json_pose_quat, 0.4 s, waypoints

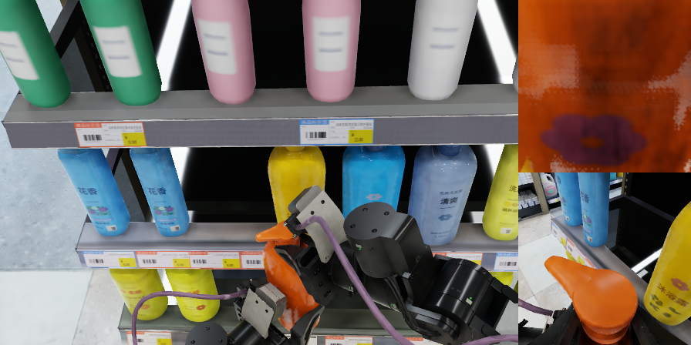R 191 46 440, 57 72 -38, 79 -61 3, 31. L 205 44 278, 74 -67 3, -67 -74 -1, 79. Camera -246 5 1077, 66 11 -74, 7 -99 -8
{"right": {"position": [0.191, 0.046, 0.440], "rotation": [0.233, -0.743, -0.373, -0.504], "gripper": 0.031}, "left": {"position": [0.205, 0.044, 0.278], "rotation": [0.256, 0.648, -0.255, 0.671], "gripper": 0.079}}

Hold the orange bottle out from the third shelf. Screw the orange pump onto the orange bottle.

{"right": {"position": [0.201, 0.044, 0.424], "rotation": [0.121, -0.819, -0.204, -0.522], "gripper": 0.000}, "left": {"position": [0.211, 0.056, 0.287], "rotation": [0.180, 0.673, -0.131, 0.705], "gripper": 0.039}}
